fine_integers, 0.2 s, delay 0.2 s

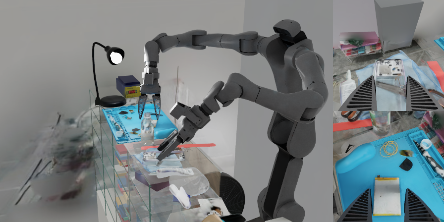R 587 -217 38, 19 38 -91, 89 -45 0, 75. L 676 184 45, 63 -25 -73, -37 -93 1, 71. Camera 1191 1560 768, -34 -87 -35, -93 36 0
58681,-21748,3800,-24404,-15024,-5403,7514,67645,18369,4548,27497,-5237,10773,7119

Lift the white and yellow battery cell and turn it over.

58502,-21534,2694,-24342,-15019,-5360,7586,67646,18371,4547,27507,-5231,10778,6016
